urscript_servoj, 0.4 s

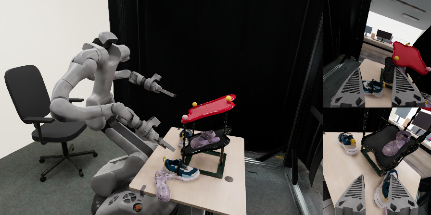R joints -81 -58 -28 -136 24 -47 -4, 448 -108 128, 63 36 -69, 71 -63 32, 95. L joints 140 -18 -10 -168 -17 31 -11, 359 269 346, 94 2 -35, 14 -94 31, 119. Camera 780 -1136 786, -32 88 -34, 94 34 0
servoj([-1.4221, -1.0047, -0.4920, -2.3650, 0.4194, -0.8140, -0.0741]) # right
rq_move(53) # right
servoj([2.4454, -0.3191, -0.1768, -2.9240, -0.3040, 0.5444, -0.1908]) # left
rq_move(3) # left

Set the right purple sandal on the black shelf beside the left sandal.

servoj([-1.3490, -1.2698, -0.4503, -2.2522, 0.3295, -0.6148, 0.3167]) # right
rq_move(40) # right
